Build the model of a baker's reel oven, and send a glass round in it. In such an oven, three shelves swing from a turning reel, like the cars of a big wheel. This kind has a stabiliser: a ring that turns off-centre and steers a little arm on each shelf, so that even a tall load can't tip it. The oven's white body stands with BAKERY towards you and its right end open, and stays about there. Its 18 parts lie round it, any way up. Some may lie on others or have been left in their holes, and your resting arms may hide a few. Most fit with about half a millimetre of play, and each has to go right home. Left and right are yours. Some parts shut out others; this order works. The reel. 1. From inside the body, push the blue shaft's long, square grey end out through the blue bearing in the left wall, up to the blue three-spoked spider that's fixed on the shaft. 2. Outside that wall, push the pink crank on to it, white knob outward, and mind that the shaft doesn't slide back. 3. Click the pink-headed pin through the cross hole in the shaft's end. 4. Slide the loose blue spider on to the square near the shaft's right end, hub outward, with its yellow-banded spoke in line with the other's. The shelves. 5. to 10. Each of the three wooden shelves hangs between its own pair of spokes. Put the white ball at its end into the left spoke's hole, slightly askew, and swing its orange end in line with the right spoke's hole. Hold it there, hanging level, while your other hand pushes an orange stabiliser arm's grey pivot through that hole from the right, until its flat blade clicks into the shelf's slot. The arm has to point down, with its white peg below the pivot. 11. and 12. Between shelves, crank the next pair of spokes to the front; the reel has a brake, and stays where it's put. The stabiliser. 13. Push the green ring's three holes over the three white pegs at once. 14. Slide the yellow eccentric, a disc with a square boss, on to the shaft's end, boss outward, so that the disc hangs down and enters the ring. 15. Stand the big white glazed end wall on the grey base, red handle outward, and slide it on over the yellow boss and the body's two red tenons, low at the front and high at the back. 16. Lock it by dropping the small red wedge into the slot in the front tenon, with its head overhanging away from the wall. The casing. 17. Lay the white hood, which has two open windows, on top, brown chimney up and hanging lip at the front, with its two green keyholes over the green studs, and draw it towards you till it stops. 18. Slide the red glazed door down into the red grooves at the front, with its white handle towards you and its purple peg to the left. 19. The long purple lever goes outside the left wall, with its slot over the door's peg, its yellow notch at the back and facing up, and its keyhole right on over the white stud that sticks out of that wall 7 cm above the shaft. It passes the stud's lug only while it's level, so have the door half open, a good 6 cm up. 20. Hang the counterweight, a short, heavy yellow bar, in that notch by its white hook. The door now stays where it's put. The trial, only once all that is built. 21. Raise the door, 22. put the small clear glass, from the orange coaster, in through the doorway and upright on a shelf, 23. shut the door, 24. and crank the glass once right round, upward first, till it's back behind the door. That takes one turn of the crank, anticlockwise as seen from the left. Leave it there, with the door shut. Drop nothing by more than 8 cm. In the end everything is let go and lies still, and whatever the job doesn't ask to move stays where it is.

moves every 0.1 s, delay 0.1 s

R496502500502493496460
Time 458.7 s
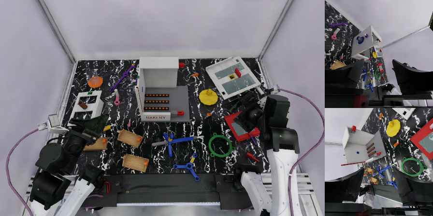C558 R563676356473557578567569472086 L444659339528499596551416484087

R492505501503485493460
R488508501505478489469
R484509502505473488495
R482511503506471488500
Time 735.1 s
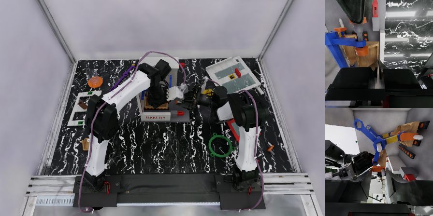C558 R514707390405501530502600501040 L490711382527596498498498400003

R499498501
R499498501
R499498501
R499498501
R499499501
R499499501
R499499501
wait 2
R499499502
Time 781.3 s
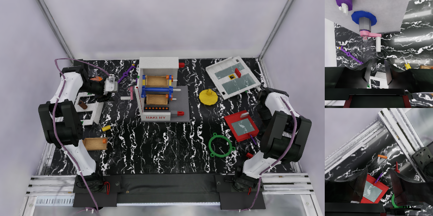C558 R618718341552573456441494420065 L440704394571568517498526403039

R504503497496494496500
R506503497497496496500
R506503497497496496500
R506503497497497496500
R506503497497497496500
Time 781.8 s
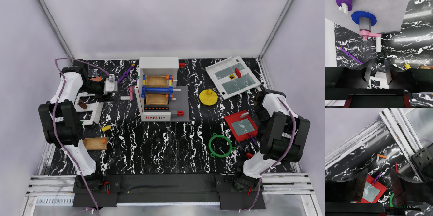C558 R617719341554572457444493418065 L440704394571568517498526403039

R505502497498497497500
R504501498498498498500
R503501500
hold
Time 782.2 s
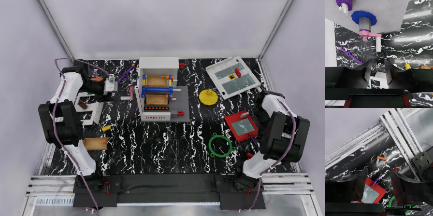C558 R618719340557570457446493416065 L440704394571568517498526403039

hold
hold
hold
R505514499502500500500
R509526499503500499500
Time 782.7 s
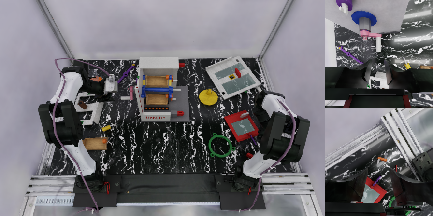C558 R618719340558569457446493416065 L440704394571568517498526403039

R511530498503500499500
R511529496502501499500
R510524496
R508522494500501499500
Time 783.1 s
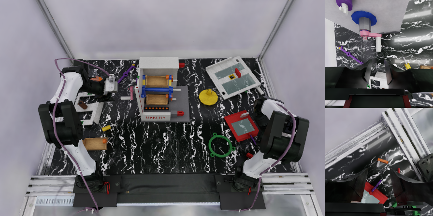C558 R620727339558570459447494415065 L440704394571568517498526403039

R506518493
R506515494499502500500
R505510495
R504509494
